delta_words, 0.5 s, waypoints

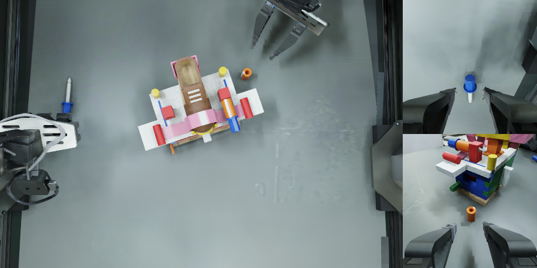R 129 652 226, -48 51 -71, -83 1 56, 38. L -305 658 83, 0 93 36, -100 1 0, 34. Camera 714, -1 100 7, 100 1 0

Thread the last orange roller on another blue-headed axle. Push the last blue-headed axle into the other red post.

R left 9 down 12 near 9 tipnear 1 open 1 L left 5 down 2 away 1 tipaway 1 tipleft 1 open 1
